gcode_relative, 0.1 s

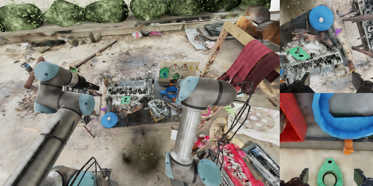R 759 -384 94, 78 -14 -61, 16 99 -3, 88. L 480 285 376, 48 -23 -85, 42 91 0, 82. Camera -43 26 924, 63 -4 -77, -8 -100 -2

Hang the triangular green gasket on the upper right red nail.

T1 G91 G1 X0.0 Y0.0 Z0.0 A0.0 B0.0 C0.0 S87.2
T2 G91 G1 X0.0 Y0.0 Z0.0 A0.0 B0.0 C0.0 S81.8
